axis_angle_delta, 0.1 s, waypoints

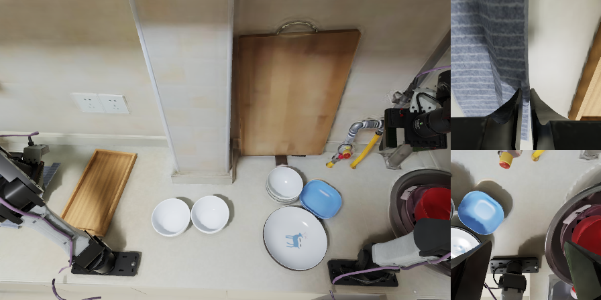R 276 -446 310, 46 -1 -89, -1 -100 1, 87. L 224 683 62, 28 -3 -96, -7 -100 1, 9. Camera -151 22 876, 57 2 -82, 4 -100 0

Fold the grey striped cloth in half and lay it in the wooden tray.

left position: 2.2 -4.9 5.0; rotation: 0.17 0.14 0.98 3.0; gripper: 0.0
